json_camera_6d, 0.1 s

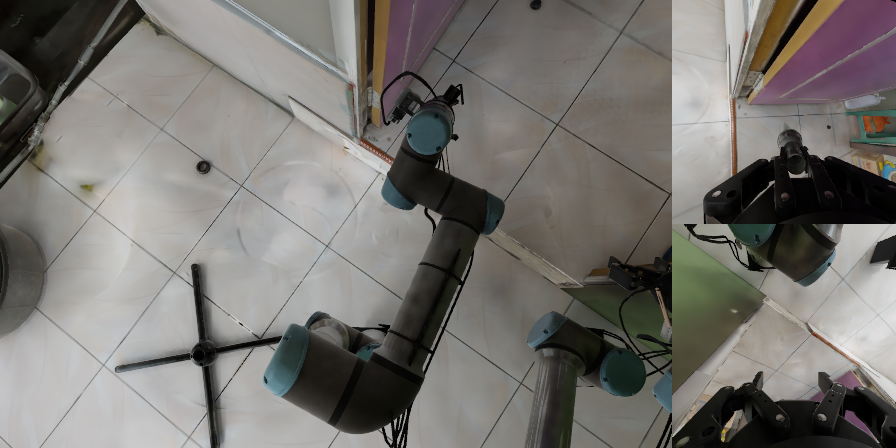R 625 78 853, 5 -34 94, -100 -1 5, 87. L 246 -270 963, 29 -37 88, 51 -72 -47, 27. Camera 1480, -6 -16 -99
{"right": {"position": [0.625, 0.078, 0.853], "rotation": [0.004, 0.941, 0.337, -0.999, -0.014, 0.050], "gripper": 0.087}, "left": {"position": [0.246, -0.270, 0.963], "rotation": [-0.811, -0.585, 0.019, 0.511, -0.723, -0.466], "gripper": 0.027}}

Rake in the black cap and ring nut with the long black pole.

{"right": {"position": [0.625, 0.078, 0.853], "rotation": [0.004, 0.941, 0.337, -0.999, -0.014, 0.050], "gripper": 0.087}, "left": {"position": [0.343, -0.328, 0.991], "rotation": [-0.838, -0.545, -0.035, 0.465, -0.678, -0.570], "gripper": 0.000}}
